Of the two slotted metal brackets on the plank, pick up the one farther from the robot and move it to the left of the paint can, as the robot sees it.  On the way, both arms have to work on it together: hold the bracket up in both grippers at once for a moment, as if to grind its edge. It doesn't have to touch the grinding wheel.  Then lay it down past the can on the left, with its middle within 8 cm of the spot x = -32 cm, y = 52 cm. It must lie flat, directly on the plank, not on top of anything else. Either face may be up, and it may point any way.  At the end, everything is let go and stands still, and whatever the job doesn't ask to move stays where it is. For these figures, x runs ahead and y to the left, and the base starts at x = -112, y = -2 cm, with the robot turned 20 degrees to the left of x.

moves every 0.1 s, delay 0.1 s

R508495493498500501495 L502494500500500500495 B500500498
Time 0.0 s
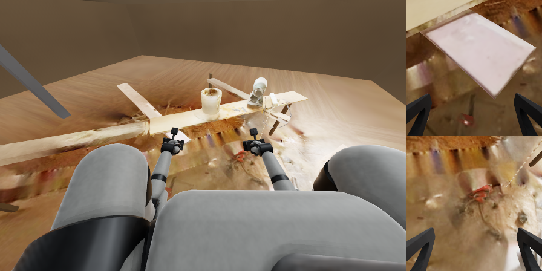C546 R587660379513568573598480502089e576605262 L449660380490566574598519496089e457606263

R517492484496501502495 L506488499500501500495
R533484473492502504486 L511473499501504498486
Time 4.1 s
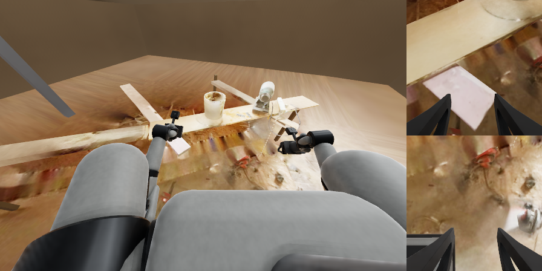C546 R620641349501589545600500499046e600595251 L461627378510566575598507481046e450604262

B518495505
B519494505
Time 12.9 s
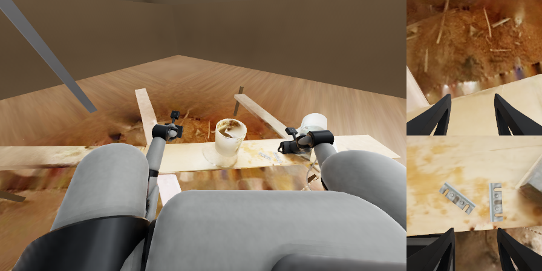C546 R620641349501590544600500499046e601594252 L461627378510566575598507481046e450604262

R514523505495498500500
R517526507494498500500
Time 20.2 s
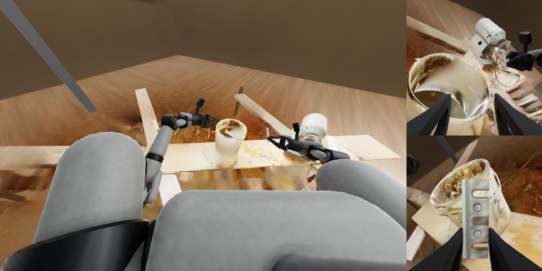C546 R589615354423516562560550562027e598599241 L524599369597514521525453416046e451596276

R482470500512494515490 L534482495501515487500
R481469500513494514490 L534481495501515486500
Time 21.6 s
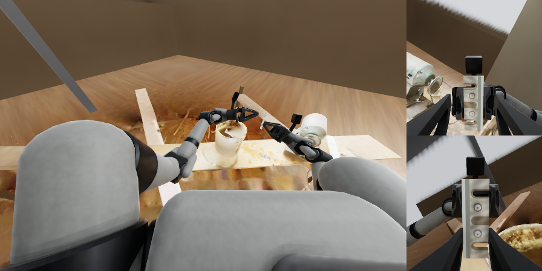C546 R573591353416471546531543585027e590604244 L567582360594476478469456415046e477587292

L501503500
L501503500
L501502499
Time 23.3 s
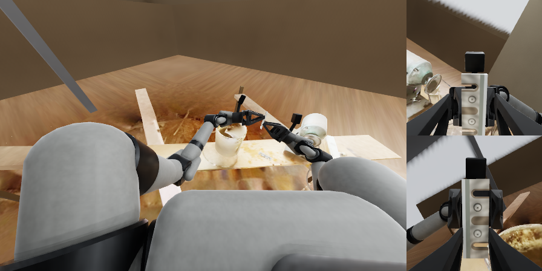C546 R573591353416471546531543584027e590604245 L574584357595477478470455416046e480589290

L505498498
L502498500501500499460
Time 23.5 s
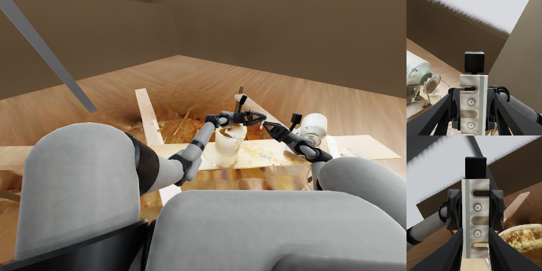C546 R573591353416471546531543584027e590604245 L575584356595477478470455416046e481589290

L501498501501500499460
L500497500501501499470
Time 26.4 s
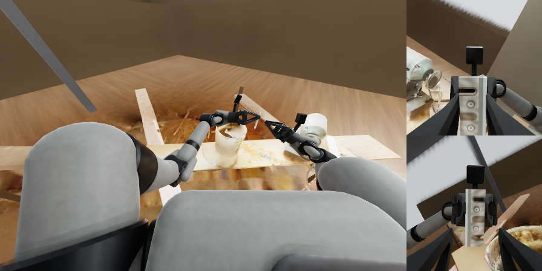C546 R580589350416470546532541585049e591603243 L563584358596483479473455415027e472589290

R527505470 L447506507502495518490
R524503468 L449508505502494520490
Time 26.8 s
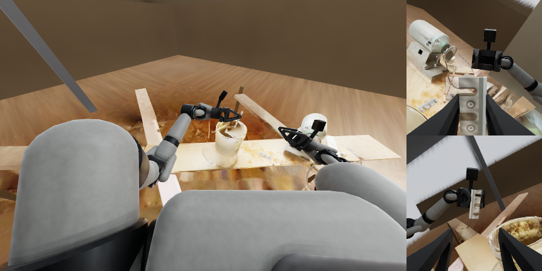C546 R591590338417470547532543584049e593602235 L542587360598509484490452413027e455586288

R506501484e511492483 L448511505502494520490
R502501493 L449514504502494520490
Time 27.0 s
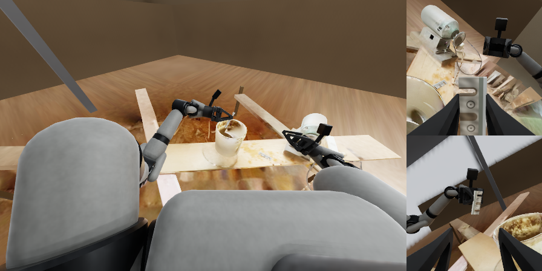C546 R592591335417470546531544585049e594601232 L532589360597522488499453412027e448583287

R501500498 L449515504503494520490
L449518504503494521490
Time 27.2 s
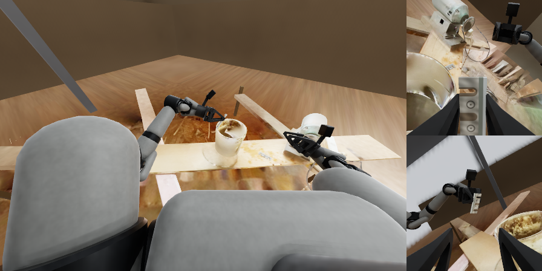C546 R592591334417470546531544584049e595601231 L522592360593535491508455411027e441580286

L449519504502494521490
Re509493495 L451522503502494520490
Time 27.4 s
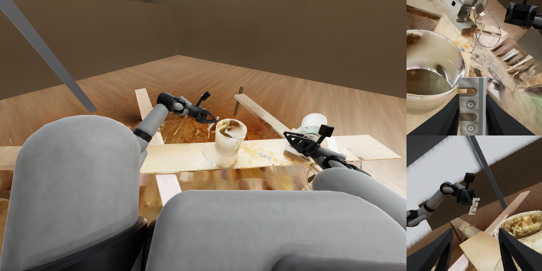C546 R592591334416470546531544584049e596600230 L512596361588548495518458411027e436576284

Re510492494 L454526503503494520490
R499503500 L459533501502495520490
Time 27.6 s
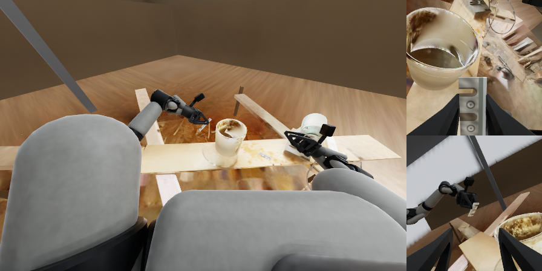C546 R592590334416471546532543585049e597599230 L503601361580559500527463411027e431573282

R499503500 L462537500502495520490
L467540501503495520490
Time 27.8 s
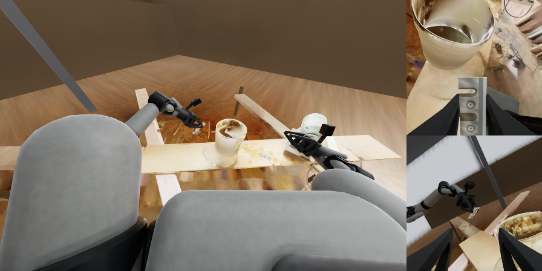C546 R592590334416471546531543585049e597599230 L495608361571570503535468412027e429571280

L471543501502495520490
L478546500502494520490
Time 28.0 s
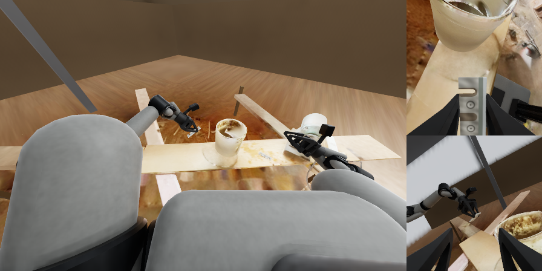C546 R592590334416471546531543585049e597599229 L490617361560579506541475412027e428570279

Re508493496 L480546501502494520490
Re508493496 L485547502502495519490
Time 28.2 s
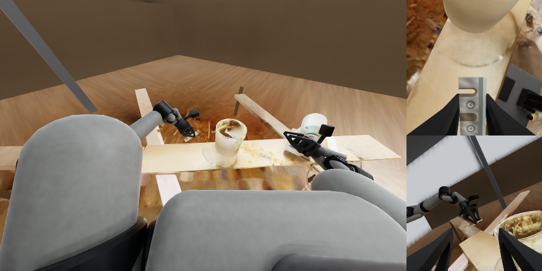C546 R592590334416470546531543585049e598598229 L485627361548587510548484414027e429571280

L490549501502495519490
L494549502503495516490
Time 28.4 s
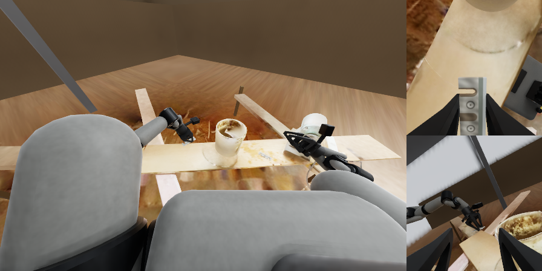C546 R592590334416471546531543585049e599597229 L483635361538592511552489415027e431573280

L496552502502496514490
L498558499500498508490
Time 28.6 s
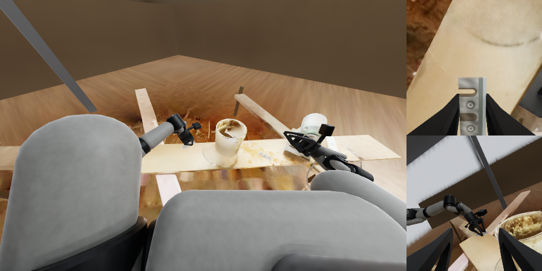C546 R592590334416471546531543585049e599597229 L480648362524596515556499417027e436577282

L503559498
Re506494497 L502545500
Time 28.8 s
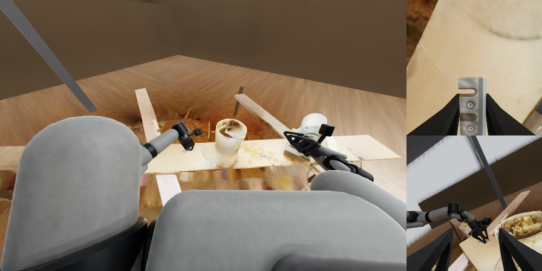C546 R592590334416471546531543585049e600597228 L481660361522596514556499417027e440581282

Re507494497 L502533500
L500513504
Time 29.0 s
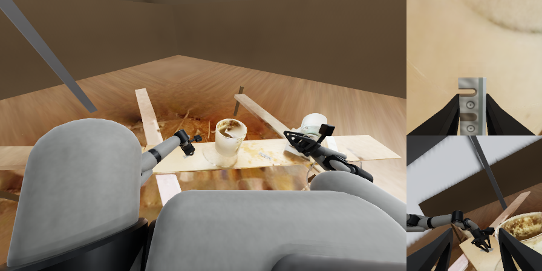C546 R591590334416471545531543585049e600596228 L480669359522597512556497417027e443584281

L500500506
L499497505
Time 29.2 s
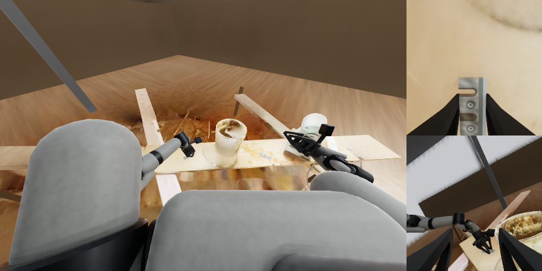C546 R592590334416471546531543585049e601596228 L481670360522597512556498417027e443585281

L499497505
L499497505
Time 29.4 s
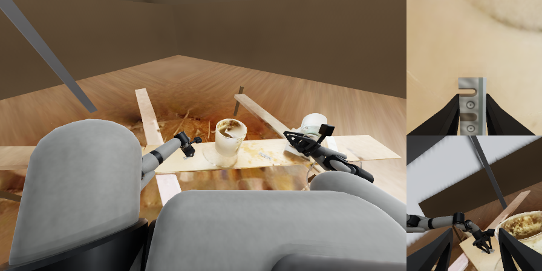C546 R592590334416471546531543585049e601596228 L480670360522597513556498417027e444585281

L500498503
L500498502
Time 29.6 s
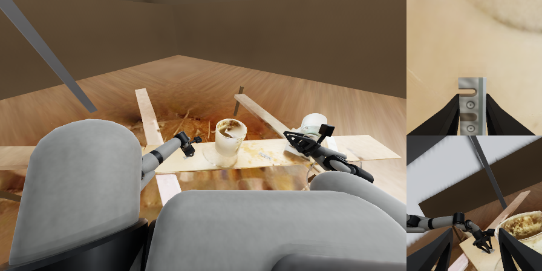C546 R592590334416471546531543585049e601596228 L480670360522597513556498417027e444585281

L500499502
hold
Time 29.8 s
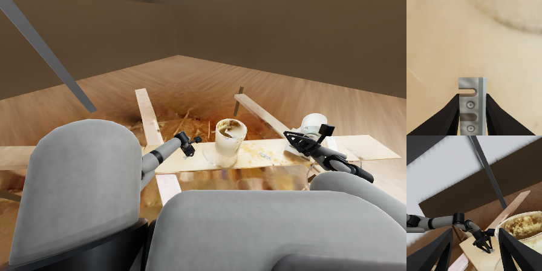C546 R592590334416471546531543585049e601596228 L481669361522597514556499417027e444585281

hold
hold
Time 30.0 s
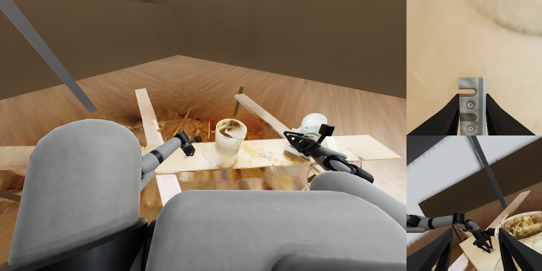C546 R592590334416471546531543585049e601596228 L481669361522597514556499417027e444585282

hold
L500503500
L501506500
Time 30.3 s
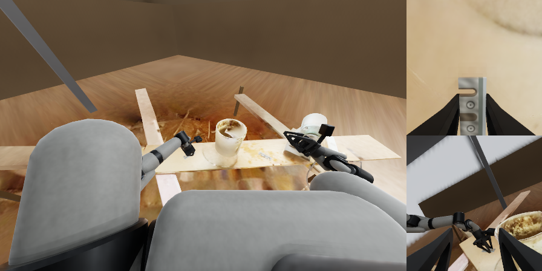C546 R592590334416471546531543585049e601596228 L481669361522596514556499417027e444585282

L502506500
L501505499
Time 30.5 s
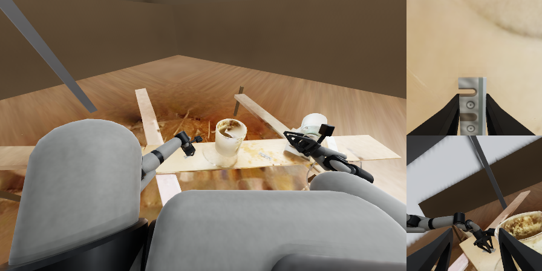C546 R592590334416471546531543585049e601596228 L481670362522596514556500417027e445585282

L500504499
L499504498
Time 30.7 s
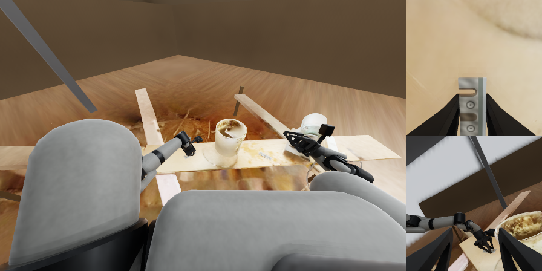C546 R592590334416471546531543585049e601596228 L481670362522596515556500417027e445585282

L500504498
L500505498
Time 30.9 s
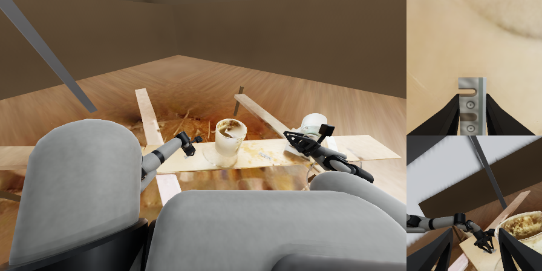C546 R592590334416471546531543585049e601596228 L481671362522596515556500417027e445585282

L500505498
L500504498
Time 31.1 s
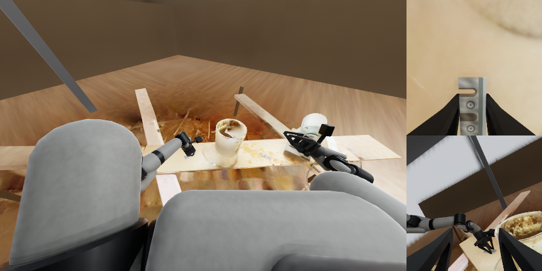C546 R592590334416471546531543585049e601596228 L481671362522596515556500417027e445585282

L500504498
L500504498
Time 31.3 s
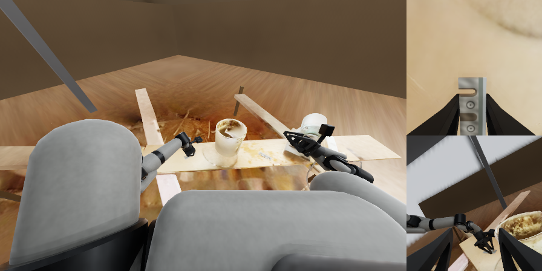C546 R592590334416471546531543585049e601596228 L481671362522596515556500417027e445586282

L500505498
L500505498
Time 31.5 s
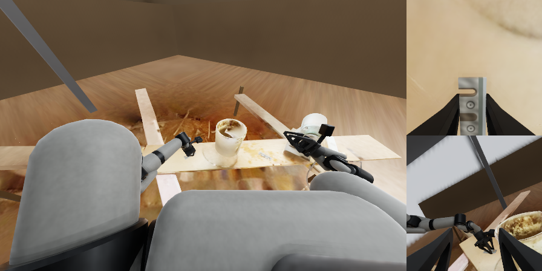C546 R592590334416471546531543585049e601596228 L481671362522596515556500417027e446586282

L500506497
L500500500
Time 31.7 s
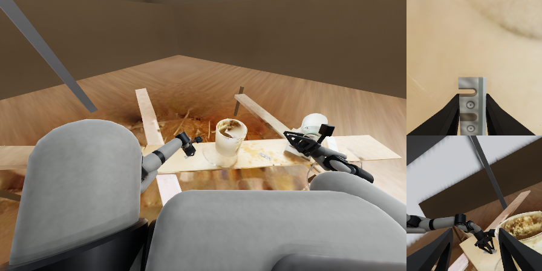C546 R592590334416471546531543585049e601596228 L482671363522596515556500417027e446586282

L500500500
L500501498
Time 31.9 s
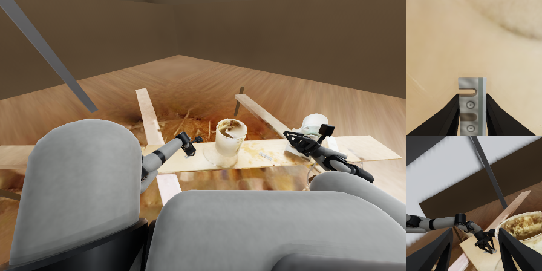C546 R592590334416471546531543585049e601596228 L482671363522596515556500417027e446586282

L501501498
L501501498500500500520
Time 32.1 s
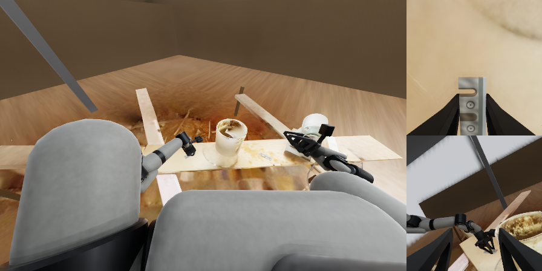C546 R592590334416471546531543585049e601596228 L482671363522596515556500417027e446586283

L501500498500500499520
L499500497499500500518
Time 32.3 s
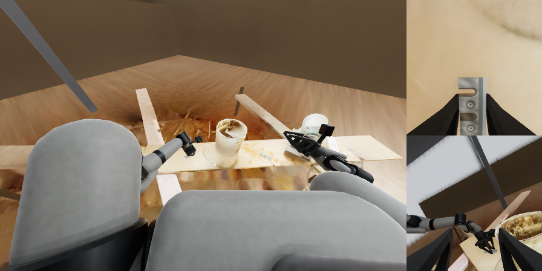C546 R592590334416471546531543585049e601596228 L482671363522596515556500417043e446586283

L499500497
L500492497
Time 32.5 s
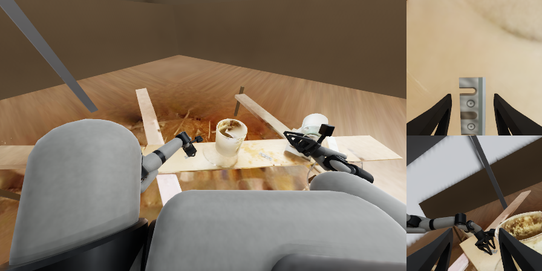C546 R592590334416471546531543585049e601596228 L482671363522596515556500417045e446586282

L500484497
L496467497
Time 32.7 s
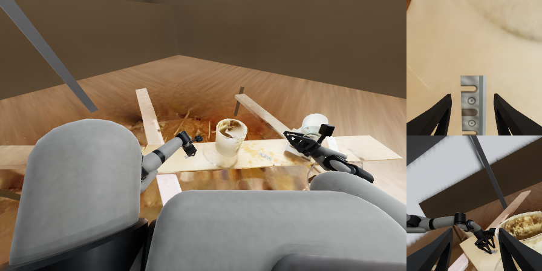C546 R592590334416471546531543585049e601596228 L482667364522596516557501418045e444584282

L492457493
L485452492
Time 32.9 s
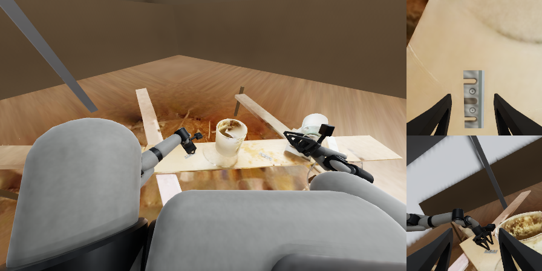C546 R592590334416471546531543585049e601596228 L481658363523596516557500418045e440581282

L478454489
L480469488
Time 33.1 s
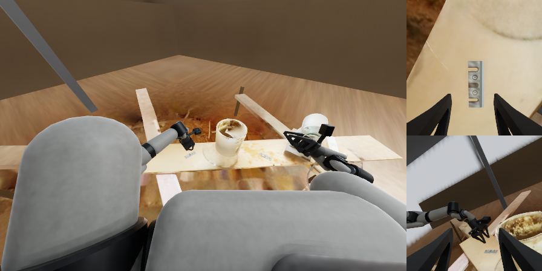C546 R592590334416471546531543585049e601596228 L478648362523596516556501417045e435577281

L484482490
L491493494
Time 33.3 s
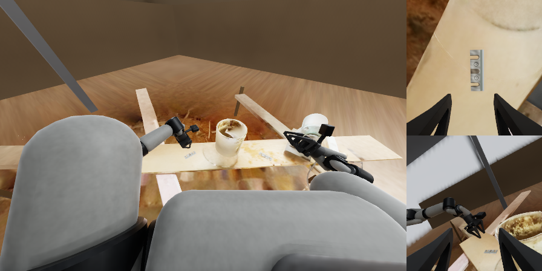C546 R592590334416471546531543585049e601596228 L474644361521596517556502417045e431574279

L499499494
L500502496
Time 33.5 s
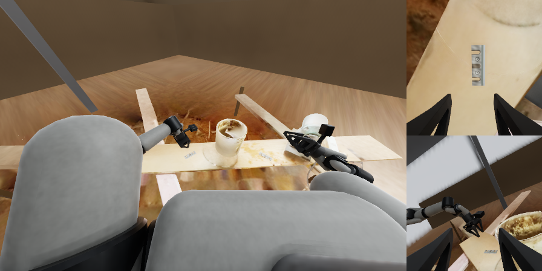C546 R592590334416471546531543585049e601596228 L474643360521596516556501417045e430573279

L501502496
L501502496
L500502496
L500501497
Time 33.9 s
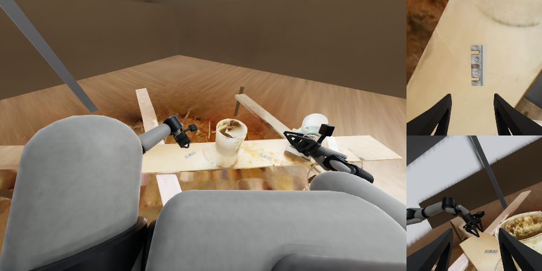C546 R592590334416471546531543585049e601596228 L474643360522596516556501417045e430573279

hold
hold
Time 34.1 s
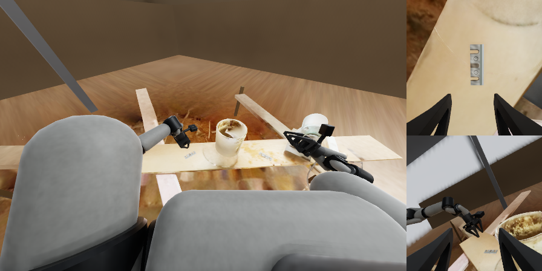C546 R592590334416471546531543585049e601596228 L474643360522596515556500417045e430573279

hold
hold
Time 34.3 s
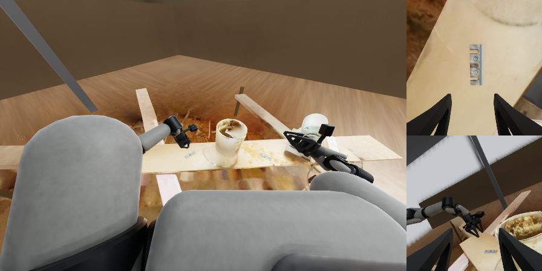C546 R592590334416471546531543585049e601596228 L474643360522596515556500417045e430573279

hold
hold
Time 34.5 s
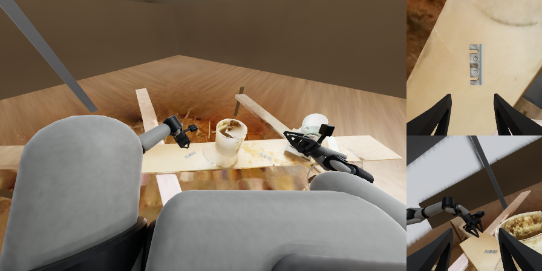C546 R592590334416471546531543585049e601596228 L474643359522596515556500417045e430573279

hold
hold
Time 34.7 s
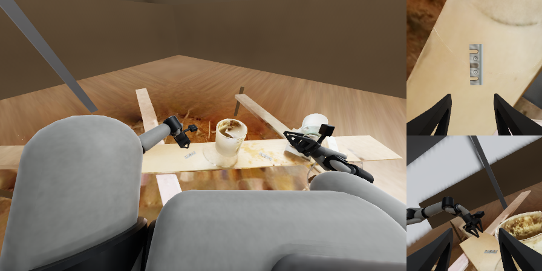C546 R592590334416471546531543585049e601596228 L474643359522596515556500417045e430573279

hold
hold
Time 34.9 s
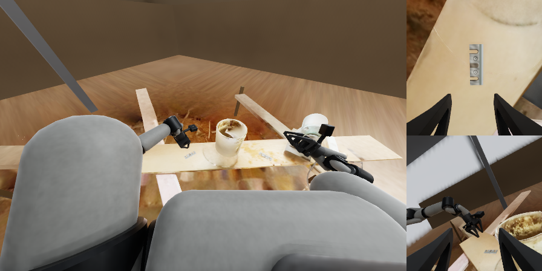C546 R592590334416471546531543585049e601596228 L474643359522596515556500417045e430573279

hold
hold
